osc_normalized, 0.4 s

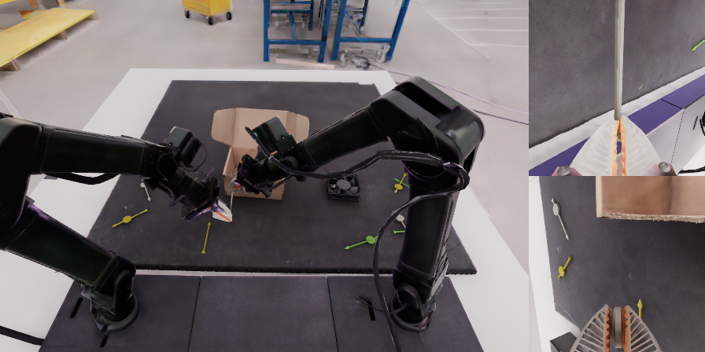R 287 76 104, 22 71 -67, -4 -68 -73, 9. L 190 86 105, -2 -68 -74, 0 -74 68, 2. Camera -220 2 629, 72 0 -69, 0 -100 0

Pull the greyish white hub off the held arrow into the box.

[0.268, -0.080, 0.048, -0.282, -0.041, -0.072, 1.00, -0.018, -0.072, -0.031, 0.103, -0.012, 0.007, 1.00]
